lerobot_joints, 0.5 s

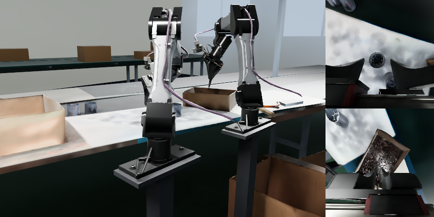R joints -39 112 101 -79 -33 -89, 325 -416 144, 34 42 -84, 77 -64 -1, 14. L joints -51 119 83 -16 -39 -40, 384 -97 66, 79 3 -62, 5 -100 1, 84. Camera -513 713 331, 70 -67 -24, -69 -72 0
{"right_j1.pos": -39.3, "right_j2.pos": 111.6, "right_j3.pos": 101.1, "right_j4.pos": -79.3, "right_j5.pos": -32.5, "right_j6.pos": -89.2, "right_grip.pos": 17, "left_j1.pos": -50.7, "left_j2.pos": 119.4, "left_j3.pos": 83.5, "left_j4.pos": -16.4, "left_j5.pos": -39.0, "left_j6.pos": -39.9, "left_grip.pos": 97}

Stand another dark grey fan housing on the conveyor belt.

{"right_j1.pos": -39.3, "right_j2.pos": 111.6, "right_j3.pos": 101.1, "right_j4.pos": -79.3, "right_j5.pos": -32.5, "right_j6.pos": -89.2, "right_grip.pos": 15, "left_j1.pos": -50.7, "left_j2.pos": 121.9, "left_j3.pos": 83.8, "left_j4.pos": -16.7, "left_j5.pos": -39.3, "left_j6.pos": -42.6, "left_grip.pos": 97}
